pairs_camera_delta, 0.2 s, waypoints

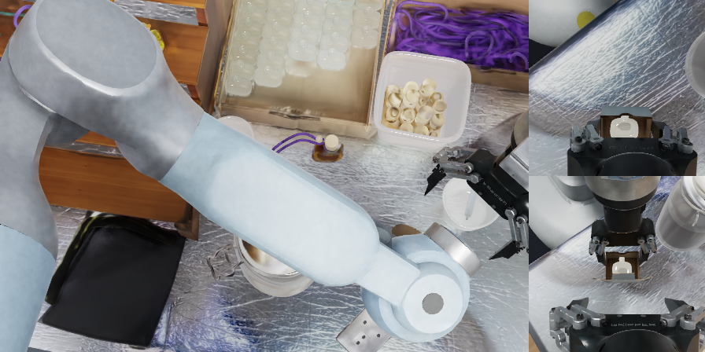R 229 61 905, -26 49 83, -68 -70 20, 103. L 173 139 978, 13 13 98, -70 -69 18, 68. Camera 1008, 0 -27 -96

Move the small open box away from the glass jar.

R: position x=-3 y=+4 z=+1 rotation rx=-0.7 ry=-0.9 rz=-0.9 grip=+1 | L: position x=+2 y=+3 z=+5 rotation rx=-0.3 ry=-0.1 rz=-0.4 grip=-3
